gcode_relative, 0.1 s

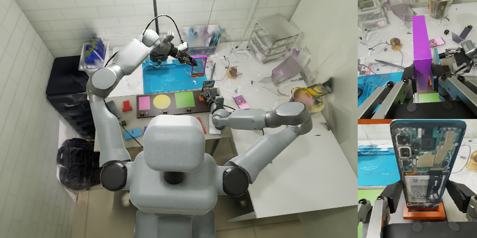R 626 -174 120, 91 14 -38, 16 -99 0, 70. L 668 -81 295, 12 -78 -61, -99 -15 0, 18. Camera -187 -14 1140, 50 1 -87, 4 -100 1

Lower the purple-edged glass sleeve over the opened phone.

T1 G91 G1 X0.4 Y-0.2 Z-0.1 A0.0 B0.0 C0.0 S28.9
T2 G91 G1 X0.0 Y0.0 Z0.0 A0.0 B0.0 C0.0 S0.0
